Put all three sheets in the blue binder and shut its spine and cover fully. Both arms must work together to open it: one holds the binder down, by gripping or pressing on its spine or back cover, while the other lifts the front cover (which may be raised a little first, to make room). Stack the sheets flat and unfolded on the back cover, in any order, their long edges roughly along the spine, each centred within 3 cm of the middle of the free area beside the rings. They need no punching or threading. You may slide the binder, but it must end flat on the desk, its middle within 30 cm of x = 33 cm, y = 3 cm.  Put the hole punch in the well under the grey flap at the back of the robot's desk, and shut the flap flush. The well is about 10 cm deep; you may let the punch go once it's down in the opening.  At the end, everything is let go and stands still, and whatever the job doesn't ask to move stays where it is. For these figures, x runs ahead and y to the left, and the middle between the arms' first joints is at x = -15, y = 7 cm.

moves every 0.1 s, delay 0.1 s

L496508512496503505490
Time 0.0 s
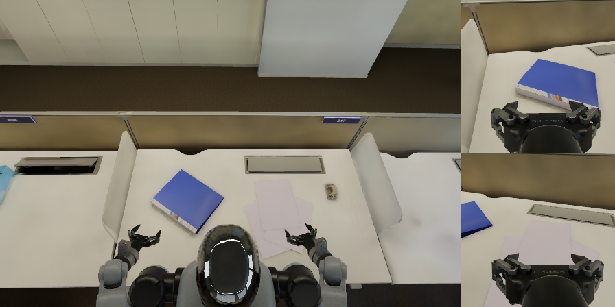C555 R593805362476558578596501529102e592766216 L425806358519556580597498478102e428757210

L492516523493505509490
L490517530493507511483
L490520528492507511488e437495543
L489520529492506511483e424472549
L490521527491506510488
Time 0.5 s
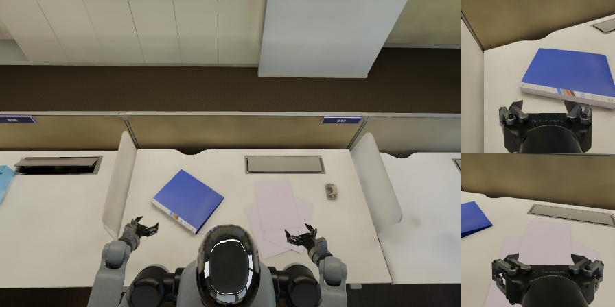C555 R593805362476558578596501529102e592766216 L421814370516569571594511468082e405758227

L490522525491507511483
L488523526491507512488
L492514515494504507493e467464546
L491512513495503506488
L493514514495504506490
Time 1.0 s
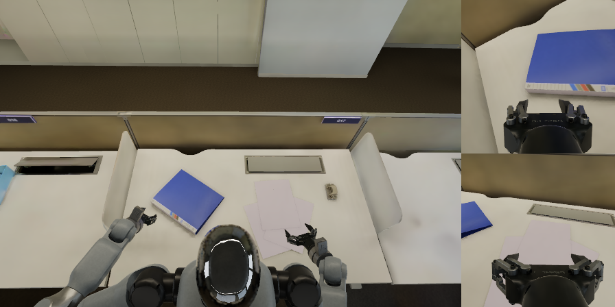C555 R593805362476558578596501529102e592766216 L417822382510579560588521457062e377737256

L491511518495504507493e482461553
L494508509497502504500e487464539
L494505508498502504489
L496510506497501503489
L494505511498502504493
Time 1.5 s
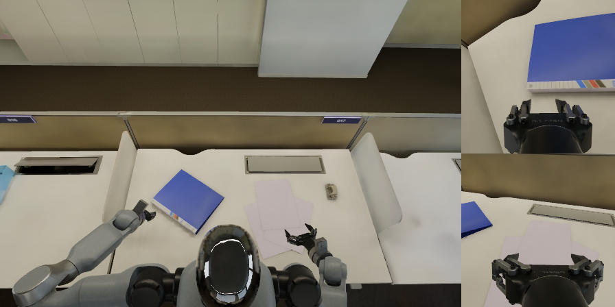C555 R593805362476558578596501529102e592766216 L415827387507584554583525451049e371722276

L494506506497502504500
L496504506498501503500
L497505504498501503500
L497505504499501502500
L497503507499501502500
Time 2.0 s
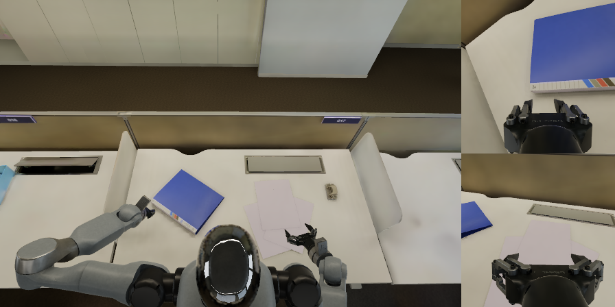C555 R593805362476558578596501529102e592766216 L413829391504586551581527448045e372708292

L497503505e506482522
L498499505e504487514
L497501500
hold
hold
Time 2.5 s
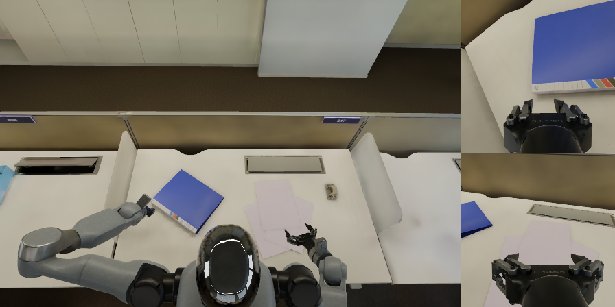C555 R593805362476558578596501529102e592766216 L412830392503587550580528447045e374703300

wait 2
L503514502
L506529504
L506528507499501501500
L505522511
L506510523501506503500
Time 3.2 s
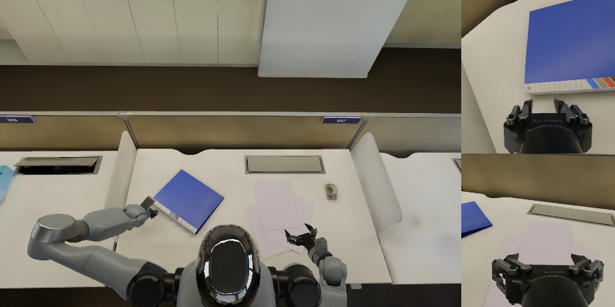C555 R593805362476558578596501529102e592766216 L415840394503587549580528446045e378702312

L505503530501510506500
L505498537501511507500
L507498538501513508500
L502499523501508505500
L504499522500507504500e510502515
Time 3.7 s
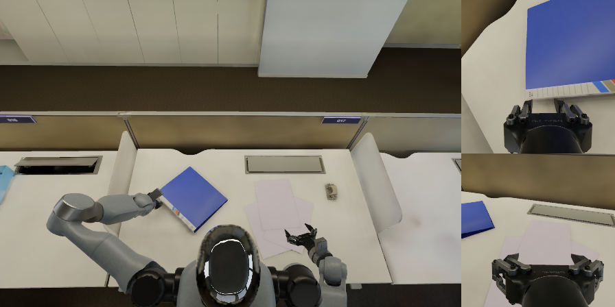C555 R593805362476558578596501529102e592766216 L418841409503587550566536434045e387701329

L508501528500511506500
L507497525501507505500
L507498523501507504500
L510502526500510506500
L509501520500507504500
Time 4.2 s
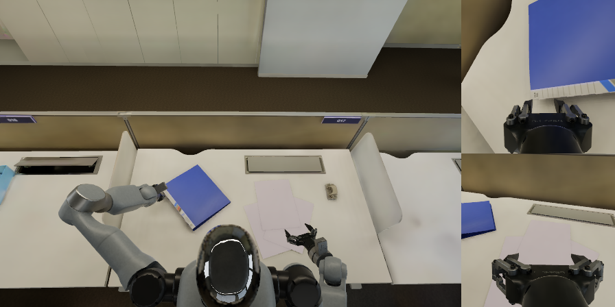C555 R593805362476558578596501529102e592766216 L422841421502587550551542425045e393701338

L510500518500507504500
L513500525500510506500
L512500518500507504500
L512500519500507504500
L516501524500510506500
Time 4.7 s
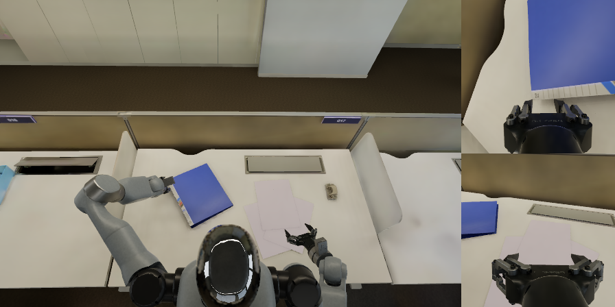C555 R593805362476558578596501529102e592766216 L428841431502587549537545419045e403701347

L515499519501507504500
L512499516501506503500
L513501515500507504500
L516498518500507504500
L508498511500504503500e506504504
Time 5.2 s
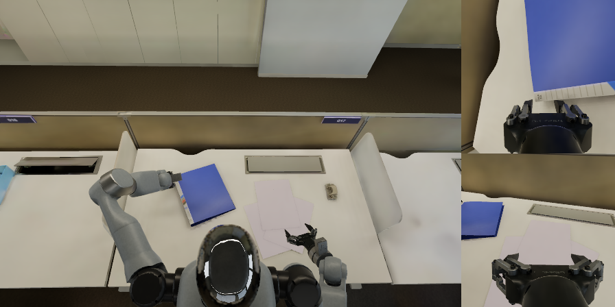C555 R593805362476558578596501529102e592766216 L435842440502587549522547415045e412702354

L507499509501503502500e503504503
L508500507500503502500
L509500508500504502500
L507499507500503502500
L504500505500502501500
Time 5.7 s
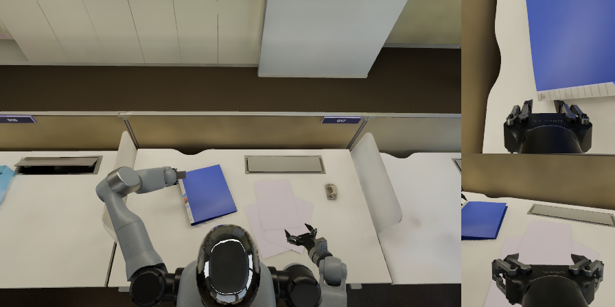C555 R593805362476558578596501529102e592766216 L440841445502587549515549414045e416703356

L505500505500503501500
L505500504
L506500504500502502500
L505500504
L503500502
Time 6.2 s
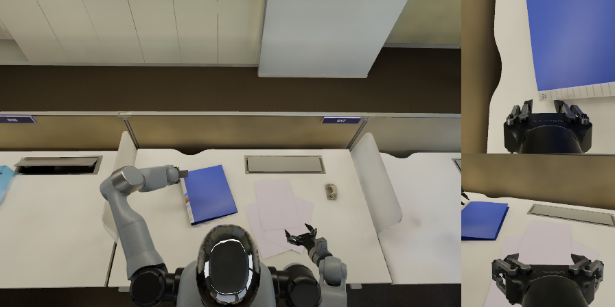C555 R593805362476558578596501529102e593766216 L442841447502587549510549413045e419703358

hold
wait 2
R489506508498495498495
R478512517495491495495
R479509517496491496500
R477508517497491496494e543501528
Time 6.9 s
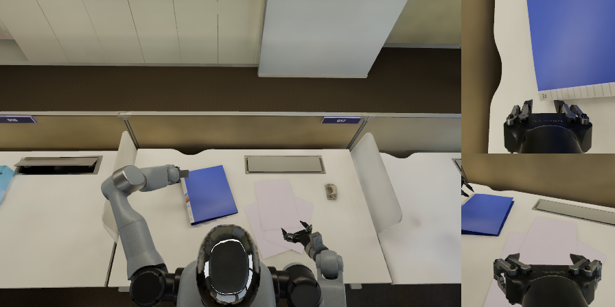C555 R588808366473562574593498536099e602767222 L443841447502587549510549413045e419703358

R476513518495490495495e564487537
R478510514495490496500
R480512514495490495494
R476515517495489494494
R480513514496490494500e553467559
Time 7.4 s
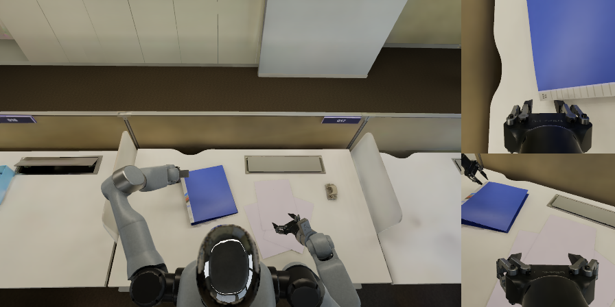C555 R577813375466569564586496551091e630759242 L443841447502587549510549413045e419703358

R480512514495491495494e543467565
R477514517494489494495
R484511516496491494500
R484511517496491495493
R478513519495489495494
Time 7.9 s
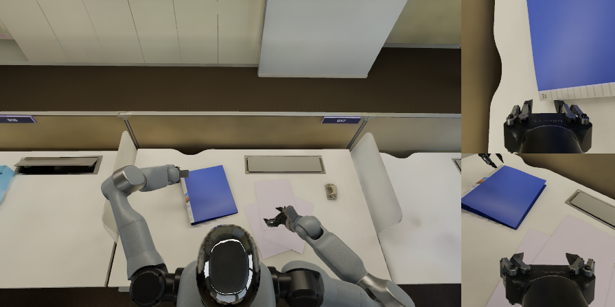C555 R565819382462577551576494565084e649745274 L443841447502587549510549413045e419703358

R485510519497492494500
R483511521496491493494e500477567
R479513523495489493495e493473575
R482511522496490494500e490476565
R481511524496489493494e484474569
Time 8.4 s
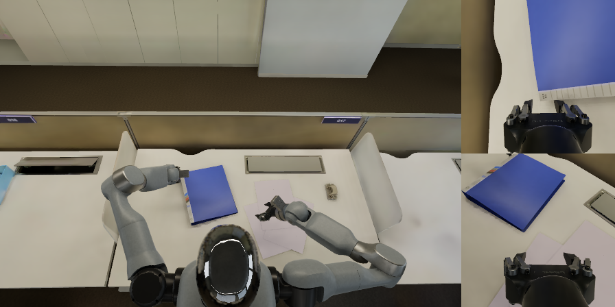C555 R555825389461583539565495576075e650737303 L443841447502587549510549413045e419703358

R480512526496489492494
R483509520497491494500
R483509519496492495494
R483511518495492495495
R483509519497492495500
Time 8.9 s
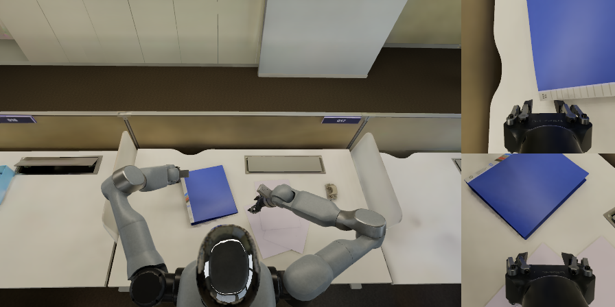C555 R543831399464590523548497588067e639728332 L443841447502587549510549413045e419703358

R492506512499496497500
R494505510499497498494
R493506508498496498494e481484523
R491505510498496498500e478479525
R496504509499496497500
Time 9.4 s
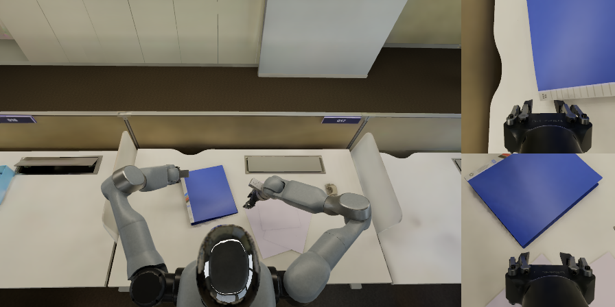C555 R538834403465592517542499591061e630723344 L443841447502587549510549413045e419703358

R496504507499497498500
R496503505
R497502505500499498500e484482514
R497502504499498498500e482478515
R498502506500497498500
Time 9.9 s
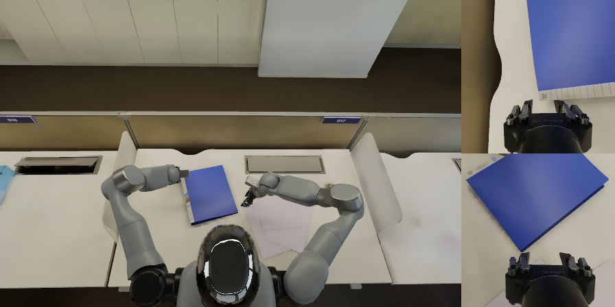C555 R535835406467593514538499593061e623718351 L443841447502587549510549413045e419703358

R499503506500499499500
R499502503e487485509
Re489485507
R503500502
R502500501
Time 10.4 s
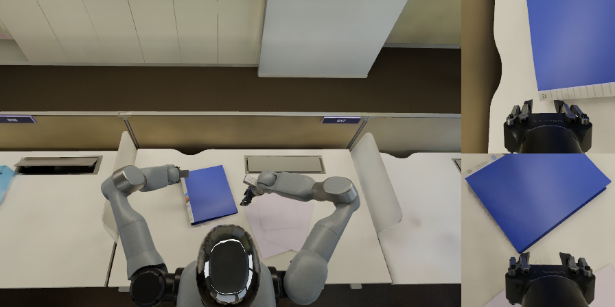C555 R534836407468594513536499593061e617712355 L443841447502587549510549413045e419703358

hold
hold
hold
R498511502
R495521504
R495525502e482507512
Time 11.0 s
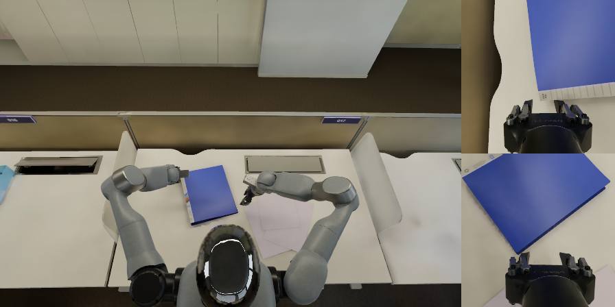C555 R533838408468594514536499593061e616713356 L443841447502587549510549413045e419703358

R496522503e481504511
R497514502
R496509500
R493505495 L501500501500502500500
R490502493e489494506 L502500503
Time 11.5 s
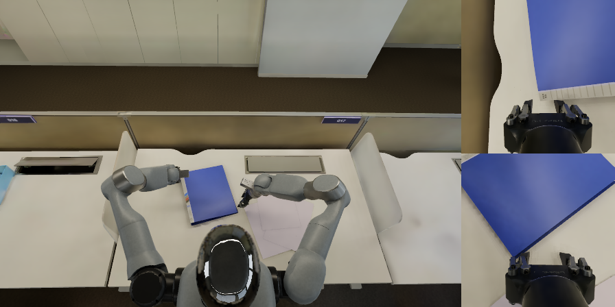C555 R531846409468594514536499593061e610715360 L443841447502587549509549413045e420703358

R485500485e489492506 L504500506500504500500
R485500479 L508500508500506500500
R482500474 L509500509500506500500
R479500474 L509500509500506500500
R477500475e487496506 L509500509500506500500
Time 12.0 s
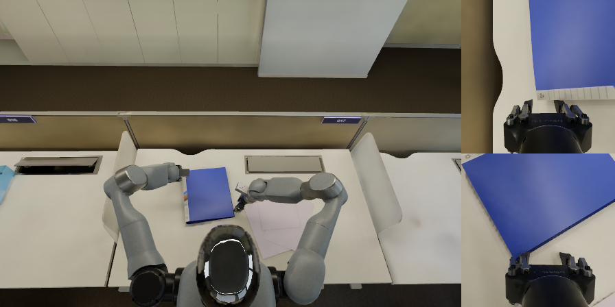C555 R524846401469594514537498593061e607714361 L446841450506587549503549413045e421704359

R477500476e484494507 L509500508501506500500
R479500478499501500500 L510500507501506500500
R479500478499504500500 L510500506500506500500
R477500478500508500500 L511500506500507500500
R476499477500510501500e485503506 L510500507500507500500
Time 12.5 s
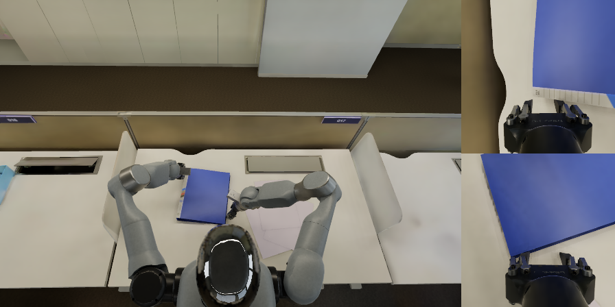C555 R515847392470594516542498591061e602715364 L450841454511587548494549413045e424705361

R475499477499510501500e482502507 L509501505500506500500
R478499480499510500500 L509500505500505501500
R482499485500508501500 L503497497501505501500
R487499489500505501500 L499493491502506500500
R499494496 L490488481504507501500
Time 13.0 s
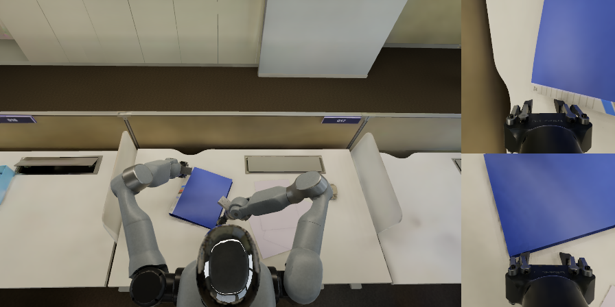C555 R505846384473594521558499581061e597717366 L453840455515586548486550415045e425705361

R509489500e506485498 L487483475506508501500
R515488504e509481497 L488484470505509501500
R514489509502499502500 L491486467505508500500
R512490514504499506500 L494486466505507498500
R512491515504499506500 L493489466504506498500
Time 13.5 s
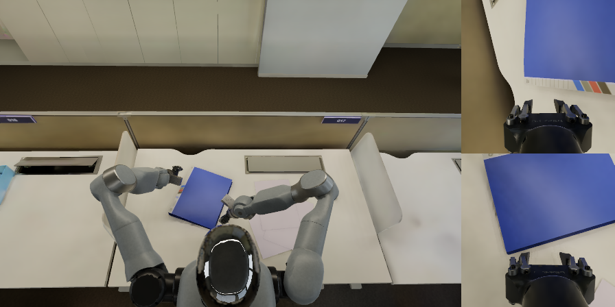C555 R509841386469592523558499581061e601713364 L446831443521580556474559424045e414694353

R511493515505499507500 L497491465503505497500
R507493519506499509500 L500491463502504496500
R509495518505499509500 L500493462502504496500e473494475
R508495520506499509500 L500492463502504495500e472497473
R509496521506499509500 L499492463502503495500
